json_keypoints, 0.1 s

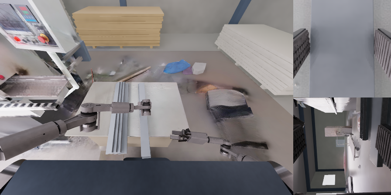R 299 -168 145, 14 99 -5, 1 -5 -100, 67. L 568 31 55, 46 9 -88, 8 -99 -6, 60. Base. Head 0 49. Camera 59 1 793, 65 0 -76, 1 -100 1
{"right": {"points": [281.8, -286.7, 150.4, 298.5, -166.0, 188.3, 299.2, -170.1, 101.5]}, "left": {"points": [512.8, 20.6, 161.6, 571.2, -8.5, 53.3, 564.5, 70.9, 57.7]}, "base": [0.0, 0.0, 0.000], "head": [-0.001, 0.849]}

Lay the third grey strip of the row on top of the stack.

{"right": {"points": [281.9, -286.7, 150.5, 298.6, -165.9, 189.3, 299.4, -170.1, 100.7]}, "left": {"points": [515.0, 23.1, 157.8, 574.8, -13.6, 49.2, 565.9, 82.2, 54.6]}, "base": [0.0, 0.0, 0.001]}
